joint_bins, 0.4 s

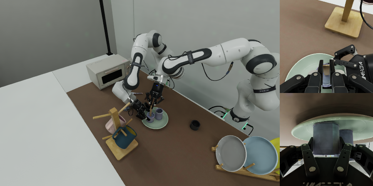R joints 4 39 18 -95 52 115 57, 553 -10 42, -33 76 -56, -92 -38 2, 57. L joints -34 19 -22 -104 63 120 -108, 552 -10 149, 66 27 -70, 38 -93 0, 14. Camera 993 370 787, -49 -56 -66, -75 66 0

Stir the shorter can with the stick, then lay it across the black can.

128 129 128 130 127 127 128 237 131 112 125 138 106 117 154 1
